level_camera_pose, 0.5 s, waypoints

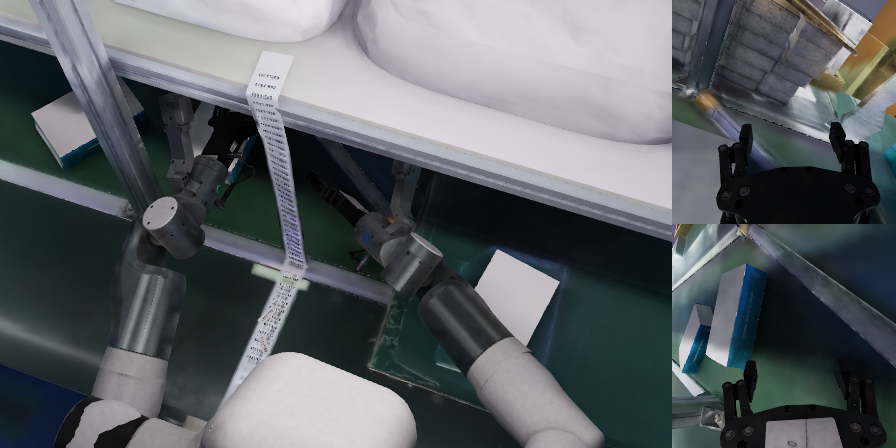R -11 1240 658, -47 45 76, 67 74 -2, 70. L -138 1113 748, 36 7 93, 83 -47 -29, 70. Camera 1279, 0 90 43, 100 0 0
R497810414453545576567574498070 L465778437536507593583453471070

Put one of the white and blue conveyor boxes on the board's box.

L468796464510531595578438512070
